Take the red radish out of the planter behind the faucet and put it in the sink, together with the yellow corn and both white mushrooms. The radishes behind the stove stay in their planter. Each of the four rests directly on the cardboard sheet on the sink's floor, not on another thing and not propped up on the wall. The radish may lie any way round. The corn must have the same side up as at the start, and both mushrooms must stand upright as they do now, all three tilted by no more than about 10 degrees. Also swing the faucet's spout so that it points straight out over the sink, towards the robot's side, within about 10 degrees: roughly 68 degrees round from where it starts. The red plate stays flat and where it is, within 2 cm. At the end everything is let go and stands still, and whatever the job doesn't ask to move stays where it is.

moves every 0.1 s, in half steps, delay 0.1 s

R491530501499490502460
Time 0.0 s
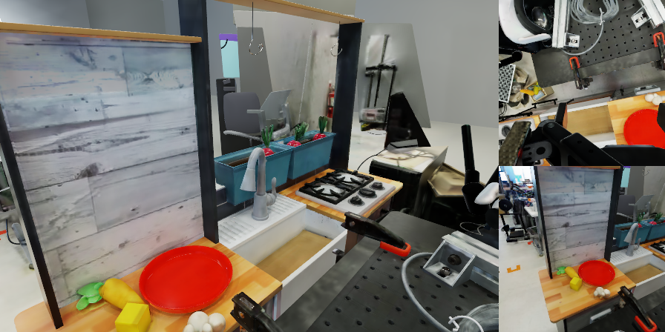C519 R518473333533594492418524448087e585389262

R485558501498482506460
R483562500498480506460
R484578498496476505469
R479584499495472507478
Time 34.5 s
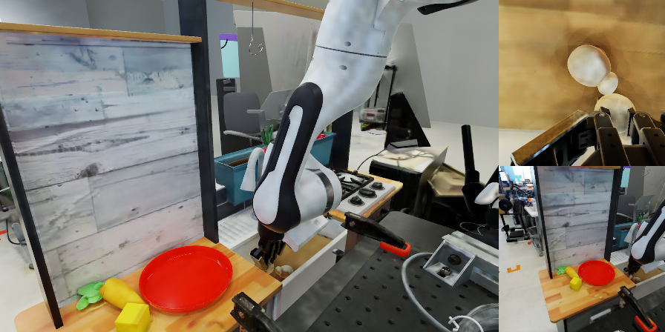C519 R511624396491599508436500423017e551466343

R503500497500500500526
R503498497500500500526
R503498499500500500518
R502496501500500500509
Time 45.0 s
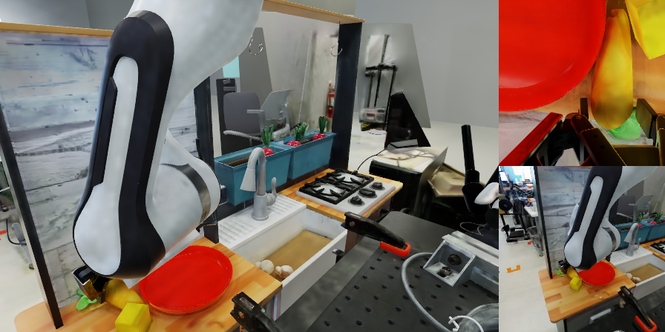C519 R437597352471594517449500414051e515451309

R487520508
R488520509
R492516505
R494508504
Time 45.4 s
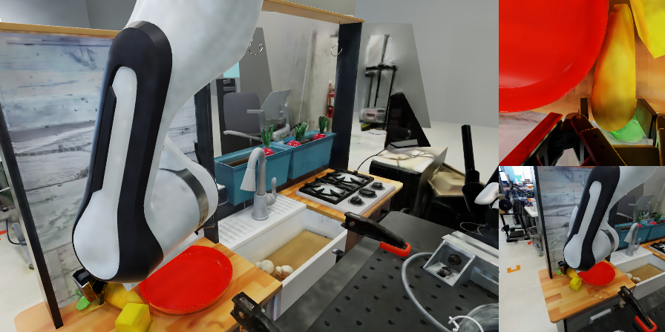C519 R436600353471594517450500413051e514454309

R497502503
hold
R502494501
R504496499
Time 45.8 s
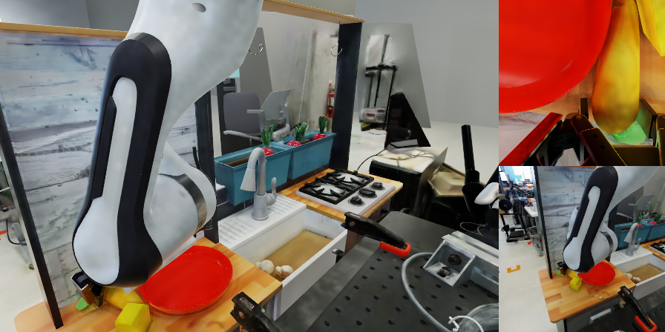C519 R435600353470594517450500413051e514455309

R505496498
R505496498
R505496498
R505496498
R505496498
R505496498
R505496498
R505496498
R505496498
R505496498
R505498498
R505498498
hold
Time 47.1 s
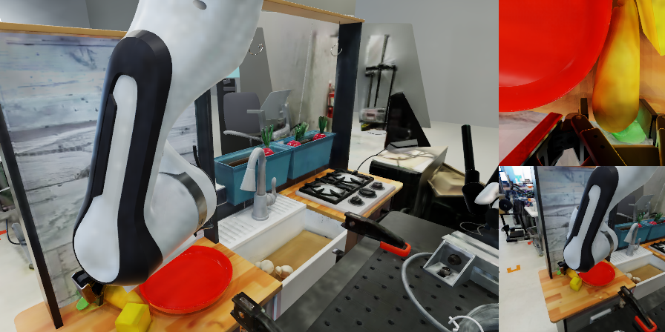C519 R435600353470594517450500413051e514455309

hold
hold
hold
hold
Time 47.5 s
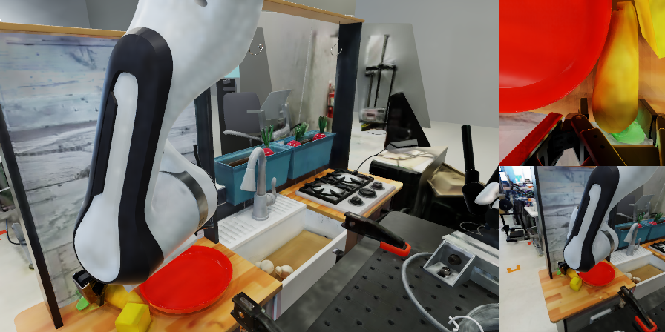C519 R436600353471594517450500413051e514454309

R497502501500500500460
R497502501500500500460
R497500501500500500460
R497502501500500500460
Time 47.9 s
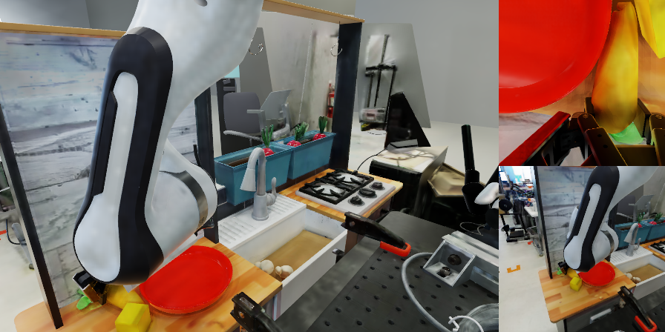C519 R436600353471594517450500413041e514454309

R497502501500500500461
R497502501500500500461
R497502501500500500461
hold
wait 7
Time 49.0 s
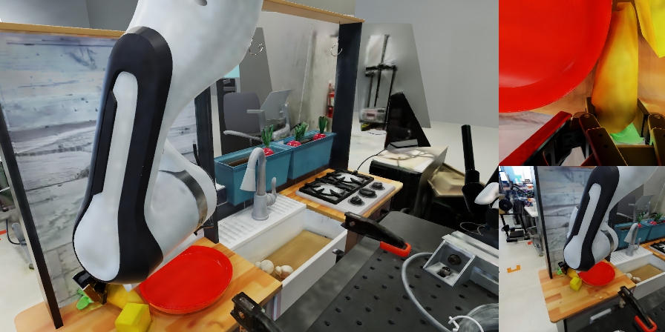C519 R435600353471594517450500413039e514453309

R498478499
R498456499
R500432500
R507414498500504500490
R545402504498516499490
R584398509499528497490
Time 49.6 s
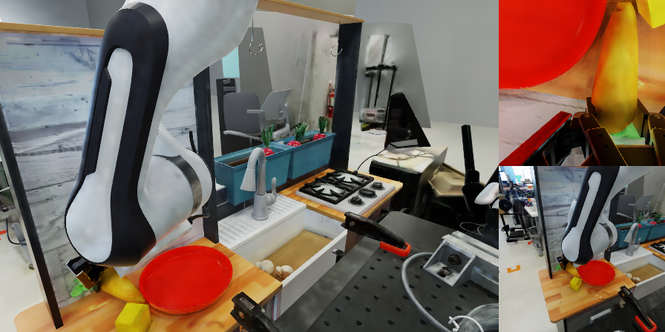C519 R433593355470594518449500414039e515449308

R612424515497532497490
R622450516499530497490
R621470514498528499490
R591482507499520502490
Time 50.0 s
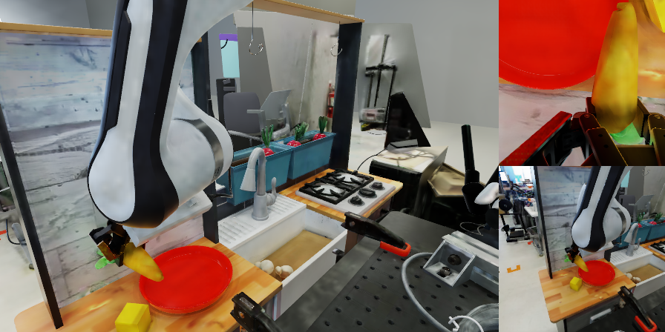C519 R446584359475594521438501421039e519439307

R586486510501520504490
R586486516501522504490
R594486523502524505490
R576484519502520505490
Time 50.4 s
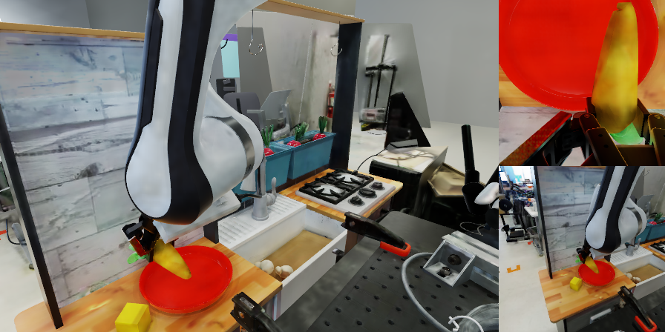C519 R460585363479595523430501429039e522435309

R576482519502520507490
R580482520502520507490
R589482524502522505490
R574482518502518505490
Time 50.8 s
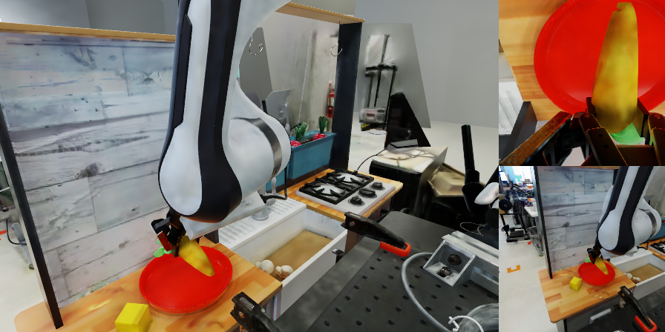C519 R471585367481595525423501436039e524434311

R575480521504520506490
R577480521504522506490
R588482527504524506490
R573482522502518505490
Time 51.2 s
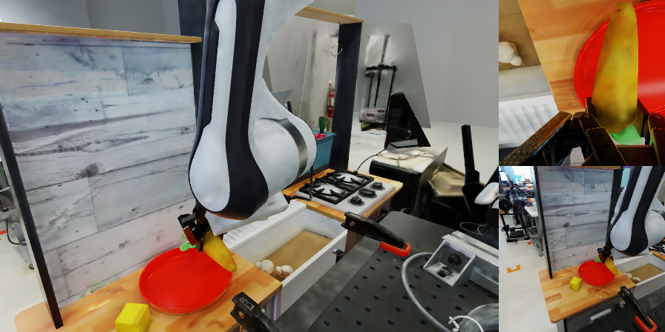C519 R481586371483595527418501443039e527433313

R573482526502518505490
R575480533504520506490
R580480537504524506490
R566482530504520506490
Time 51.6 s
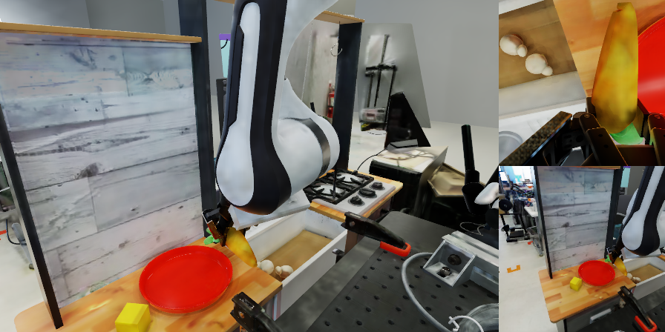C519 R492586376485595528413501451039e530432317

R566482534505520504490
R566482541505520504490
R572482549505522504490
R558484540505518504490
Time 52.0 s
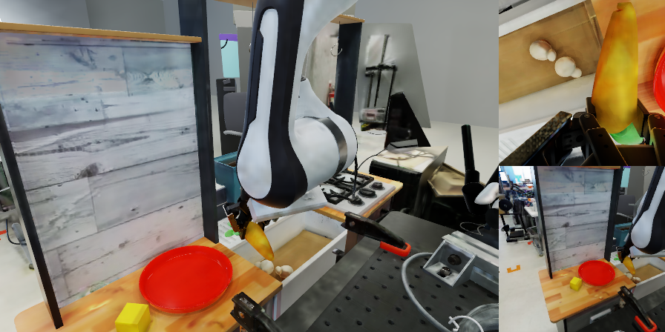C519 R502586382488595529408501460039e534432320

R560484547505520504490
R558486553505522504490
R562488563505524504490
R548488556505518504490
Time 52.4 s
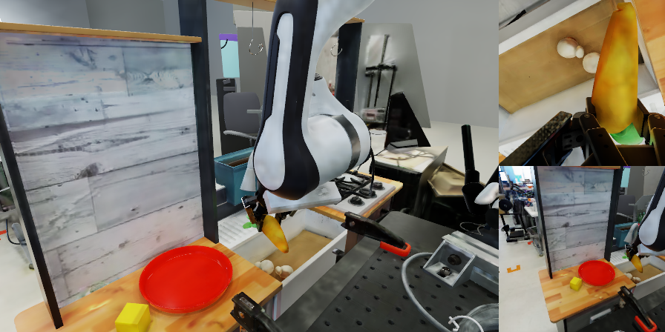C519 R512586389491595531405501469039e538432324

R548492562503520503490
R548496566503520503490
R552500574501522503490
R542504562502518501490
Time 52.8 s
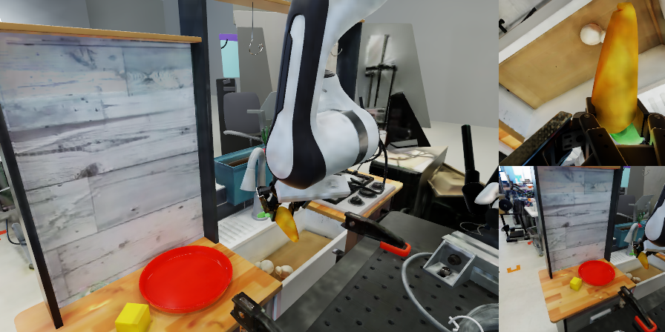C519 R520585398493594532402501478039e542432327

R544508567502520501490
R545510569502522501490
R551510578502524501490
R540510565502518501490
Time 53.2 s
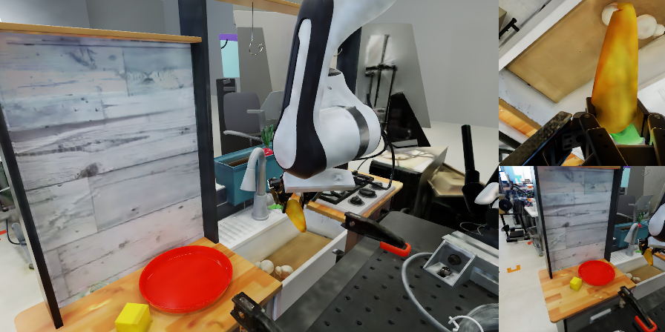C519 R528585407497594533401501488039e546434331

R541516568502514501490
R543522571501510503490
R549526577501508503490
R538524565
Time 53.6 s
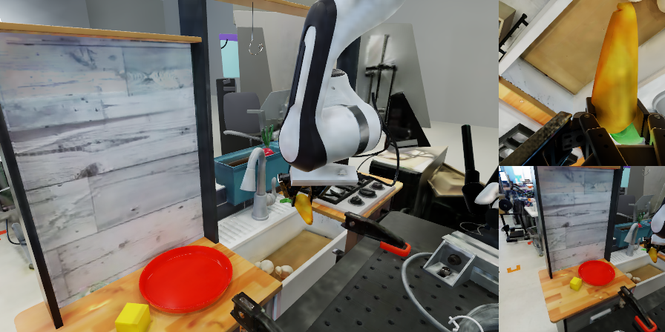C519 R536586417500594533400501497039e550437335

R529544555
R521566548
R517584547
R510572538
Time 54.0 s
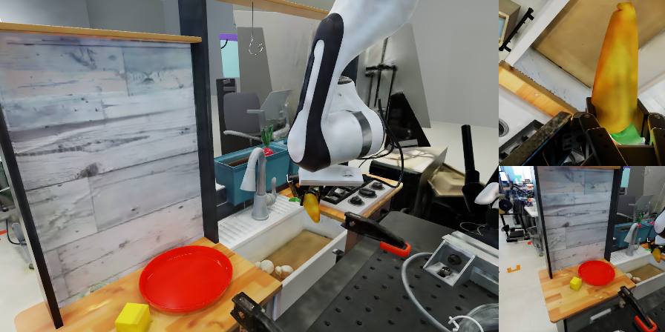C519 R542590423500594533400501499039e554442339

R504582529502494501490
R497588520504494501490
R493598512504494501490
R491584512504494501490
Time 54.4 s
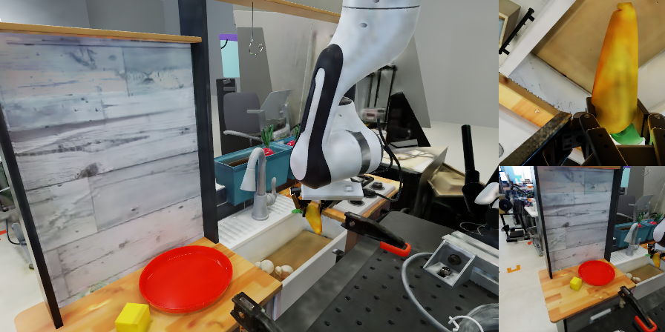C519 R544601426501595532400501498039e555452342

R494580511506496502490
R498568512507496505490
R498562512507498505490
R498554512507498505490
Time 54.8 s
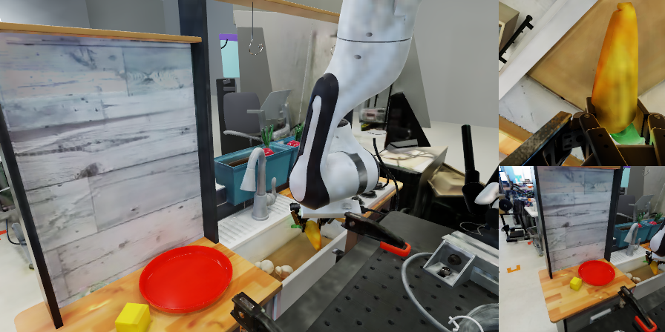C519 R545613425501595530400502498039e555462344

R495538513509498505490
R493532512509496505490
R494528511509498505490
R495526509507498505490
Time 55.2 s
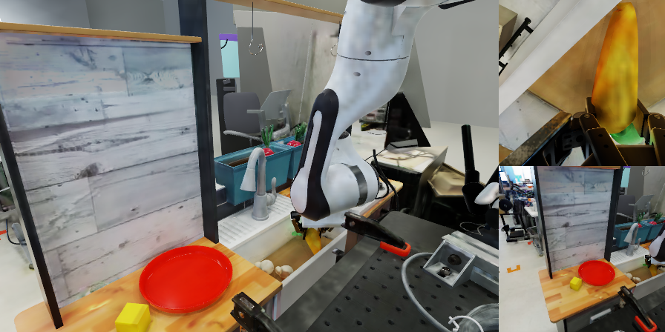C519 R545618425501595531400502498039e555467345

R495524507507498505490
R495524507507498505490
R495524507507498505490
R495520507507498505490
